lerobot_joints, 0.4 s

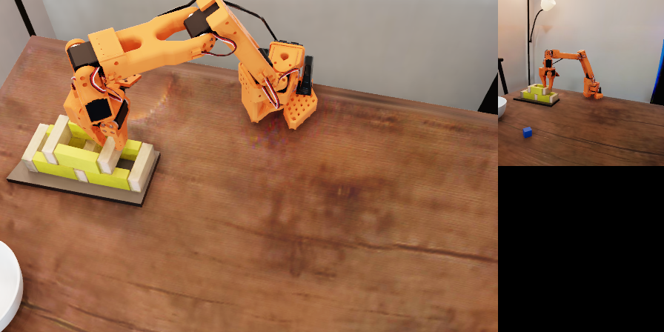R joints 53 27 -27 91 145, 140 -185 71, -2 1 -100, -3 -100 -1, 14. Camera 529 74 700, -52 -11 -84, -21 98 0
{"j1.pos": 53.1, "j2.pos": 26.9, "j3.pos": -27.3, "j4.pos": 90.6, "j5.pos": 145.5, "grip.pos": 12}

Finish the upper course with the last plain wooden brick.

{"j1.pos": 53.4, "j2.pos": 26.9, "j3.pos": -27.3, "j4.pos": 90.6, "j5.pos": 145.5, "grip.pos": 25}
